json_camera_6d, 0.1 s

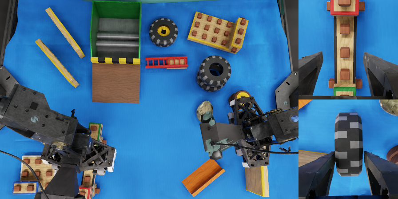R 222 88 595, 0 22 98, -13 -97 21, 31. L -152 162 570, -5 53 85, -99 -11 1, 48. Camera 681, 2 -21 -98
{"right": {"position": [0.222, 0.088, 0.595], "rotation": [-0.991, 0.130, -0.031, -0.133, -0.968, 0.213], "gripper": 0.031}, "left": {"position": [-0.152, 0.162, 0.570], "rotation": [-0.098, 0.842, -0.531, -0.994, -0.109, 0.011], "gripper": 0.048}}

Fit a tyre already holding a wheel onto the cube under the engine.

{"right": {"position": [0.199, 0.084, 0.566], "rotation": [-0.981, 0.191, -0.010, -0.182, -0.918, 0.352], "gripper": 0.017}, "left": {"position": [-0.154, 0.163, 0.572], "rotation": [-0.091, 0.841, -0.533, -0.994, -0.109, -0.003], "gripper": 0.049}}
